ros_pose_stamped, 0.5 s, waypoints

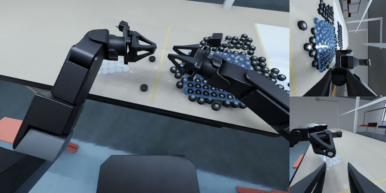R 547 -72 131, 48 87 9, 87 -49 0, 39. L 566 -1 131, 12 -98 -18, -9 -19 98, 24. Base. Camera 217 24 422, 50 0 -87, 0 -100 0
right_pose: {position: {x: 0.5469, y: -0.0721, z: 0.1312}, orientation: {x: -0.580, y: -0.341, z: -0.637, w: 0.375}}
right_gripper: {position: 0.0395}
left_pose: {position: {x: 0.5663, y: -0.0005, z: 0.1314}, orientation: {x: 0.768, y: 0.005, z: 0.077, w: 0.636}}
left_gripper: {position: 0.0243}
base: {forward: 0.0000, left: 0.0000, turn_left: 0.000}

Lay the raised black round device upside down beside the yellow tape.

right_pose: {position: {x: 0.5615, y: -0.0823, z: 0.1026}, orientation: {x: -0.708, y: -0.444, z: -0.472, w: 0.280}}
right_gripper: {position: 0.0412}
left_pose: {position: {x: 0.5681, y: 0.0049, z: 0.0956}, orientation: {x: 0.876, y: -0.095, z: 0.167, w: 0.442}}
left_gripper: {position: 0.0140}
